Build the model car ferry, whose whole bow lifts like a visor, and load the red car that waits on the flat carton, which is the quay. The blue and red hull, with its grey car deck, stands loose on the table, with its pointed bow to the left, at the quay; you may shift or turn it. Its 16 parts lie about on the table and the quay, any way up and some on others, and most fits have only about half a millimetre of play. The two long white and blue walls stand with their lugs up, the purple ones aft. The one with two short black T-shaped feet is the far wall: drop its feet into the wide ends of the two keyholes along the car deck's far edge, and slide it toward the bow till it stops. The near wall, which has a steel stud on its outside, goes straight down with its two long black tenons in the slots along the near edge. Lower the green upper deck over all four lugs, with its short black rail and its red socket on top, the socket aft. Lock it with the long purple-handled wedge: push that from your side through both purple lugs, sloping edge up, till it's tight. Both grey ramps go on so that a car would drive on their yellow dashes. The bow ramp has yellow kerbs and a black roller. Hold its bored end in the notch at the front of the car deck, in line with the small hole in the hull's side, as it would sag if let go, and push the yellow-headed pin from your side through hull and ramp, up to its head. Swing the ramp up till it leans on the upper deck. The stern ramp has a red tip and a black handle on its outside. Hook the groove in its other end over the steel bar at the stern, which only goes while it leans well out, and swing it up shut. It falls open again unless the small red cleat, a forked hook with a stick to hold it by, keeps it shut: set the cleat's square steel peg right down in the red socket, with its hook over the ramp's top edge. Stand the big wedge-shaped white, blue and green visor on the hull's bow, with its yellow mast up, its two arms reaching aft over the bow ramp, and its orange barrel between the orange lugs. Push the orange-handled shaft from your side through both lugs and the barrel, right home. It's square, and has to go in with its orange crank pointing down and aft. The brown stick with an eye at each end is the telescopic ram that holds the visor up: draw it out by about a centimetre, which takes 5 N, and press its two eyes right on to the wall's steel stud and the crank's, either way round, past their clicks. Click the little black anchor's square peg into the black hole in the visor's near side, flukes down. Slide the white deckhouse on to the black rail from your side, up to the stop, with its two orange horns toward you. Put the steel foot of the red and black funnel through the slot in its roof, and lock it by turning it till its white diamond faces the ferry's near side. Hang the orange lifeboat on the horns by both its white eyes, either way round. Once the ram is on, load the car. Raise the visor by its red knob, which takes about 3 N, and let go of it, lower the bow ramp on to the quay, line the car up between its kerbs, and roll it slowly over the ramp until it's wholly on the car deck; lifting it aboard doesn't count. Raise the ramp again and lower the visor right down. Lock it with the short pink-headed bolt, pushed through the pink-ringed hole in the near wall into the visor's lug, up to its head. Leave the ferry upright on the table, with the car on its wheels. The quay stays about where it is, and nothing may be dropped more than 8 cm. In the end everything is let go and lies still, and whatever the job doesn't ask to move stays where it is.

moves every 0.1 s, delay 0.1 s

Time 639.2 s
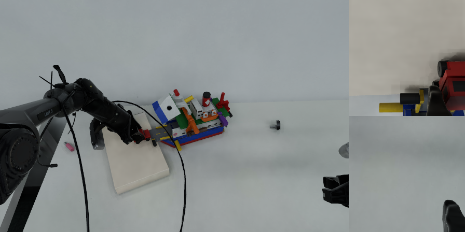C547 R576605301495579562600500508019 L467631354546588514469501595054

L500500500500500500540
L500500500500500500527
L500500500500500500514
hold
hold
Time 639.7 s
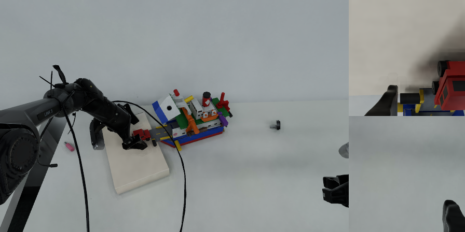C547 R576605301495579562600500508019 L467631354546588514469501595097

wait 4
L494490498502502502500
L488481496504505504500
L489481496508510507500
L494484496511514510500
L496490497513517512500
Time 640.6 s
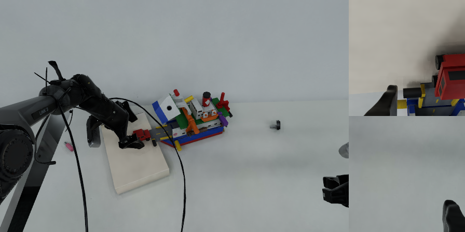C547 R576605301495579562600500508019 L465626353542589515477495597097

L497494497514517512500
L499495498515517512500
L498494499515517512500
L498494500516517513500
L498494500516517513500
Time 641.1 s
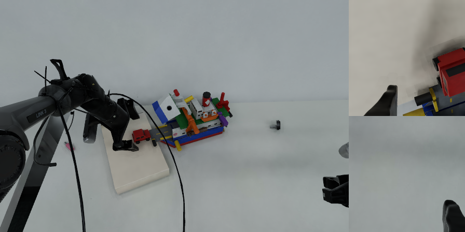C547 R576605301495579562600500508019 L465626351532593520502478598097

L498494501516517513500
L498493501515517512500
L498493501515517512500
L498493501516518513500
L498493501516518513500
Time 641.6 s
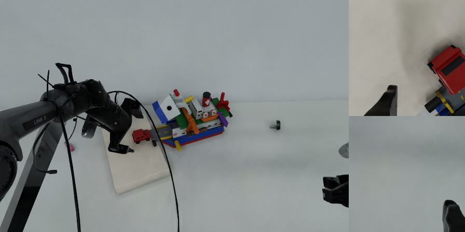C547 R576605301495579562600500508019 L465625350524593529526465590097

L499492501516518513500
L499492501516517512500
L499492501516517512500
L499492501516518512500
L499491501516518513500
